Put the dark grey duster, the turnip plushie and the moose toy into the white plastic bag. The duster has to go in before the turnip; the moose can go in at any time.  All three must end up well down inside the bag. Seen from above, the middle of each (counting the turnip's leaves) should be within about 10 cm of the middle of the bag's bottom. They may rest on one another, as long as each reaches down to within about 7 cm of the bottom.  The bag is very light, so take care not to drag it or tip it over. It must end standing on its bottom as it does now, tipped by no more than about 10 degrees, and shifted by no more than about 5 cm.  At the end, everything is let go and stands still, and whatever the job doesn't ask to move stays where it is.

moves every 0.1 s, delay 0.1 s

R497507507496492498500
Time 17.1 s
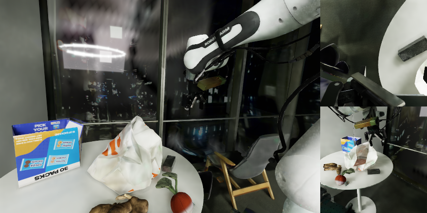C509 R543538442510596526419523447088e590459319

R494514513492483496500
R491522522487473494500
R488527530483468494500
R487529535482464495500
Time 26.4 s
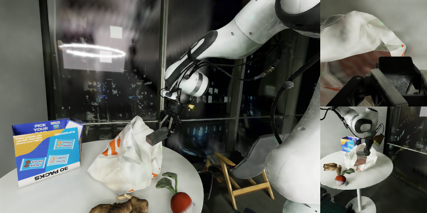C509 R507565437467594504568527431047e576460334

R498498501
hold
hold
hold
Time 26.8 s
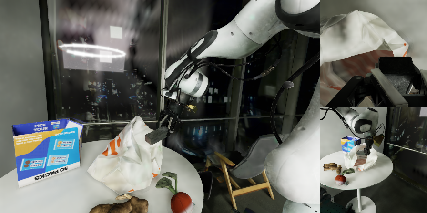C509 R506564438465594505566528430047e576460334

hold
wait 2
R494506506502500501490
R487513512504502501490
R477522514505501502490
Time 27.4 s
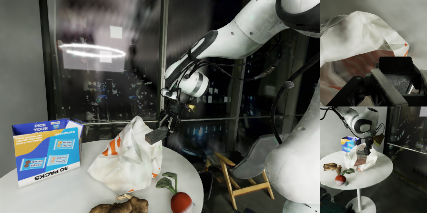C509 R506564438465593506565529430047e576460334

R468531513506500502490
R459540507506497502490
R455545502506494502490
R452551495504492501490
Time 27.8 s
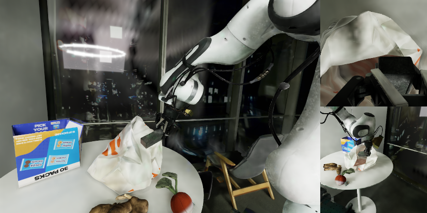C509 R499571441463592514565536433047e573461339

R451555491504490501490
R453555490501492502490
R455553489498494503490
R458549490493501505490
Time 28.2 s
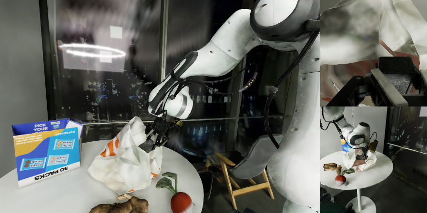C509 R487585438462591514569539439047e568464349

R459545493489507506490
R460539495485514508490
R462534496481519509490
R464529495478523508490
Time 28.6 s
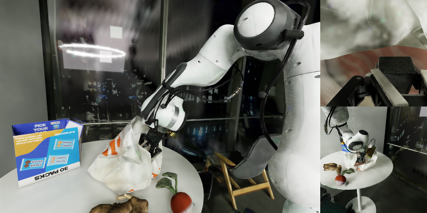C509 R480597434458590509563536431047e563469358

R466525494476524507490
R467521492475525506490
R468518488474524505490
R468515484473524504490
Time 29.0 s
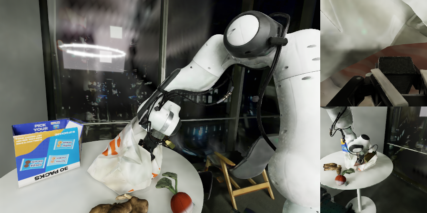C509 R474603432453588502542525413047e560473364

R469513482472524503490
R471511482473521501490
R474510484475519500490
R478509488481514500490
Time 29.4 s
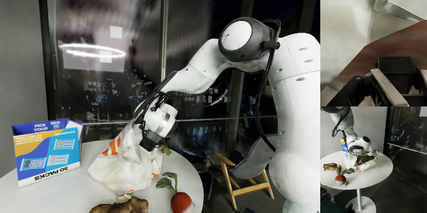C509 R469606427450586494520504402047e558475367

R482508491485510500490
R486506494489506500490
R488505496492503500490
R489504498494502500519
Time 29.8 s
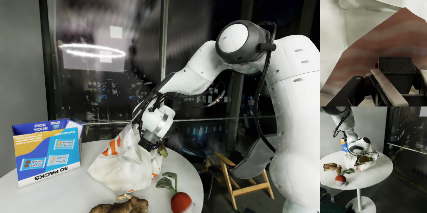C509 R466608425449585490510494401047e557476368

R490503498494501500519
R490503498495500500519
R490504498495500500512
R492504499496500500500
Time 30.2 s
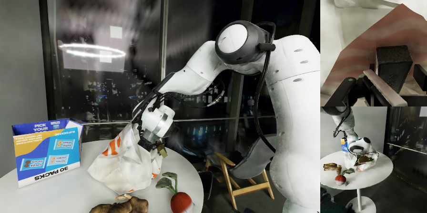C509 R465607425449585488508491401065e557477368

R494504500
R497503500
R500502501
hold
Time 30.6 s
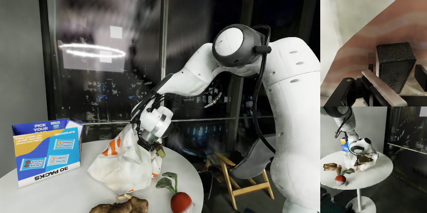C509 R463609425448584486508488401066e556478370

R502499500
R502498499
R502498499
R501498499
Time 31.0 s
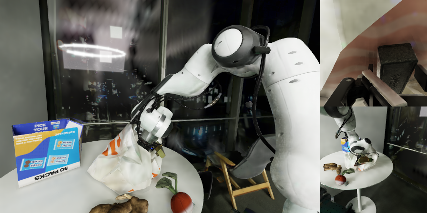C509 R463609425449585486508488401066e556479370

R501498499
R501498499
R501498499
R501498499
R501498499
R501498499
R501498499
R501499499
R502499499
R502500498
R502500498
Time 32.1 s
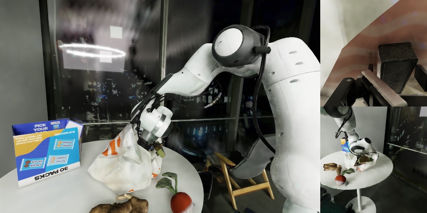C509 R463608425449585486508488401066e556478370

R502501498
R502500498
hold
hold
hold
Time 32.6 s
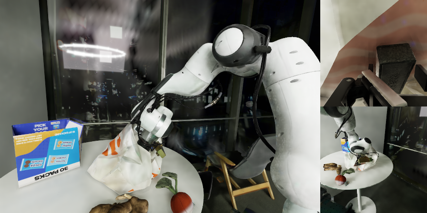C509 R464609425449585486508488401066e556478370

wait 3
R501493506505496502500
R504486511509492504500
R503481518518485507500
R501479523524480509500
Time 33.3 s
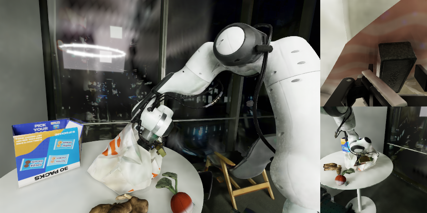C509 R464607426448585487513492401066e557477369

R500479526529477509500
R499480527531476508500
R505475526530476505500
R511469525528477501500
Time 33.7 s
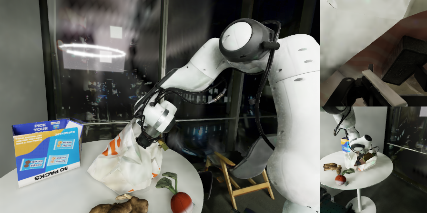C509 R464600433444583496535519408066e560475367

R522461520521483497500
R531454514515487493500
R540449502507494490500
R546446491500500489500
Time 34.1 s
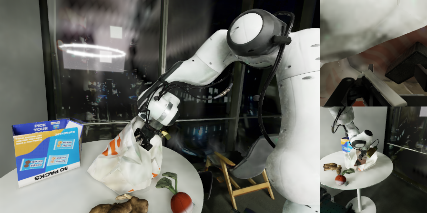C509 R469589439447585503550534421066e564471361

R547450477495507490500
R545454466493512491500
R541463451490518493500
R538469440488522494500
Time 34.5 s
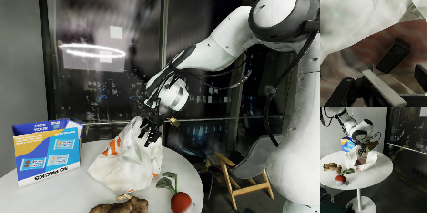C509 R481575433455589501548525416066e569463346

R533478427486527496500
R528484418484531497500
R520494410483533498500
R516503407482533498500
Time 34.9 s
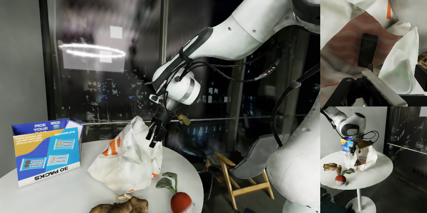C509 R489569412459591497525508403066e575460326

R510515413483531498500
R505524420484530498500
R499533437487524498500
R493539452491519499500
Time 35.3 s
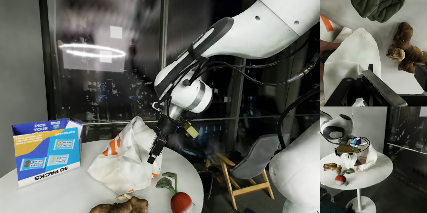C509 R492575385461592491494488401066e580461309

R488539472495514500500
R484539484497510501500
R482533494499506501500
R480529499499503501500
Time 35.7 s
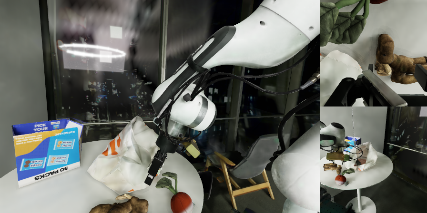C509 R492586374462592490480482404066e580461307

R481519502
R481511503
R480503504501500504500
R480499505502500504500
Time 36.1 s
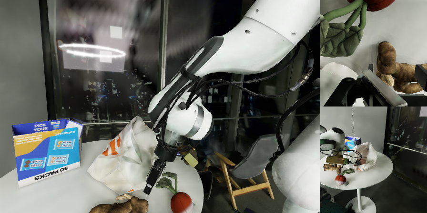C509 R492593373463592489478480405066e577460313

R481498504502499504500
R482498504502499503500
R485499503501499503500
R490501503
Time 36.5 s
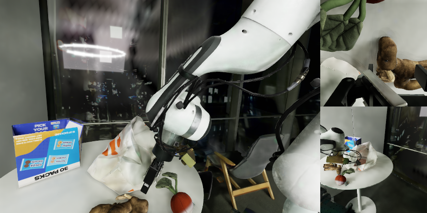C509 R489592374461592491478481404066e576460315

R495502502
R499501501
hold
R502499501
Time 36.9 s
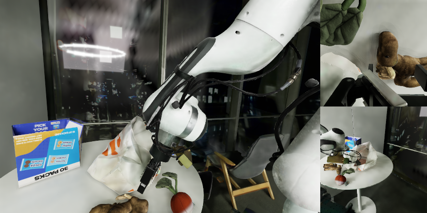C509 R487593374460591491479481404066e575460317

R502498501
R502498501
R502498501
R502498501
R502498501
R502498501
R502498501
R502498501
R502499500
R502500499
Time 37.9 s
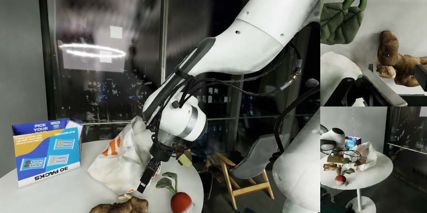C509 R487592374460591491479481404066e575460317

R502501499
R503501498
R503501498
R502501498
hold
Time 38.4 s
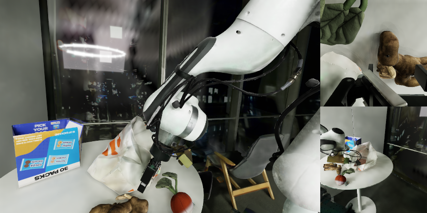C509 R487592375460591491478481404066e575460317

hold
hold
hold
R498511498500498499486
R496522497500497499486
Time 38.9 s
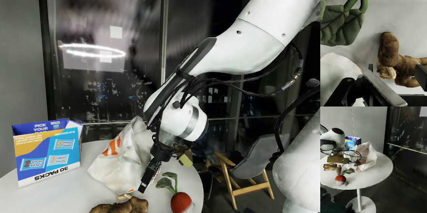C509 R487593374460591491478481404064e575460317

R492534495500496499489
R486544495500497499500
R482546495
R478545496
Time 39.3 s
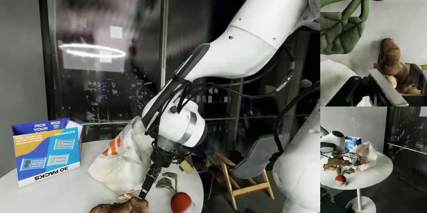C509 R488599373461592490481482403052e572460323

R477538498
R478533499
R481525500
R483520500
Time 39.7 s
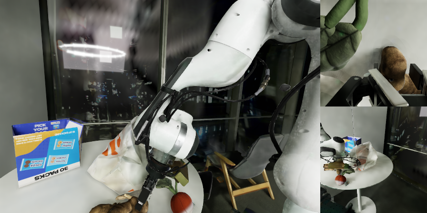C509 R485608372462592489482481404052e565462334

R486514500
R488510500
R490507501501500500460
R491506501501500500460
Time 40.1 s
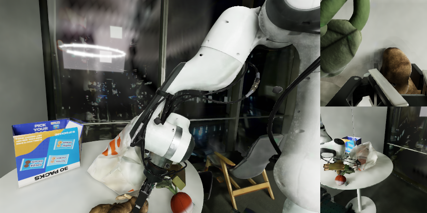C509 R483611372462592488482480404050e562463339

R492506501501500500460
R493506500501500500461
R496506500500500500467
R499505500500500500467
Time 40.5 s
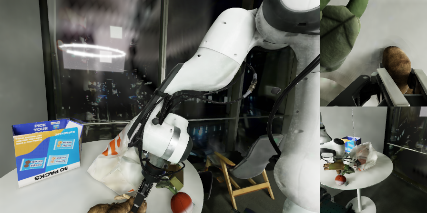C509 R481611372461592490482481403033e561464340

R501504499500500499467
R502504499
R502504499
R503504499
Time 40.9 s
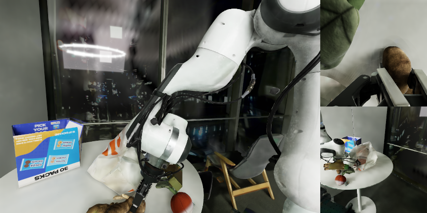C509 R480611372461592490482482403033e561464341

R503504499
R503504499
R503504499
R503504499
R503504499
R503504499
R503504499
R503504499
R503504499
R504494498
R505484496499500499490
R509464494497501500490
R513444491495503501490
R524421491491506502490
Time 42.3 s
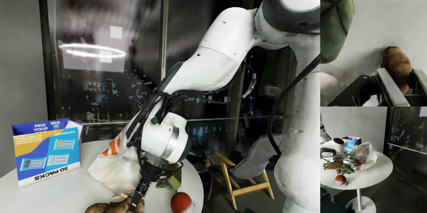C509 R479608372460591489482480404033e563463338

R536407493489510502490
R550401498485515502490
R560402501482520502490
R566412507480524501490
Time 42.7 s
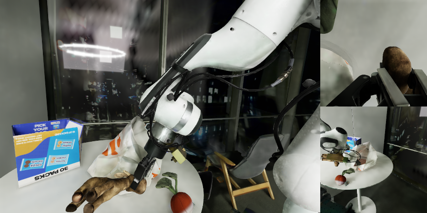C509 R482585372454587481475467409033e576460317

R566422512478527500490
R562436517477529498490
R557446521475530497490
R551456524474530495490
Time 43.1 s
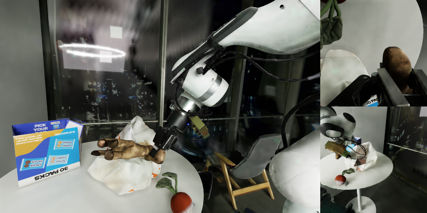C509 R497563378445580477455449427033e587463299

R545461527473530494490
R538466529473529492490e495497509
R533470530472528491490e493493519
R527477530471526489490
